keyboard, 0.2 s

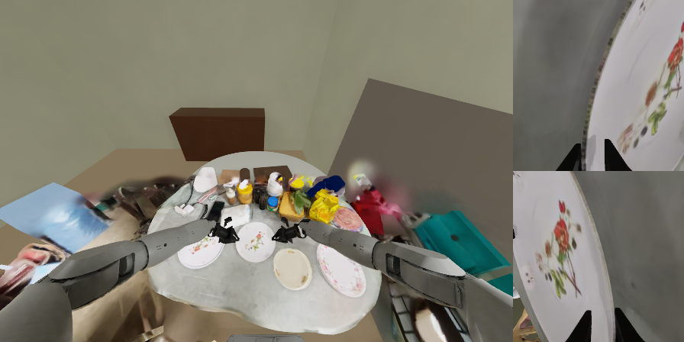R 105 853 392, -79 61 0, 61 79 0, 14. L -115 855 387, 68 74 -2, 74 -68 -1, 14. Base. Camera 880, 0 64 77, 100 0 0

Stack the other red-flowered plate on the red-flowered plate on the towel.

L> a2
